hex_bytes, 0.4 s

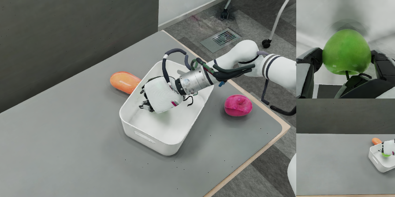R 39 716 553, -18 77 61, -94 4 -33, 76, tips 33 19 156, 31 122 164, 8 64 88, -10 70 89, -30 71 85. Camera 766, 0 79 61, 100 0 0

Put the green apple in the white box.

8168078167ED80380516680E7A87F38098327FA800800800800800800800800800
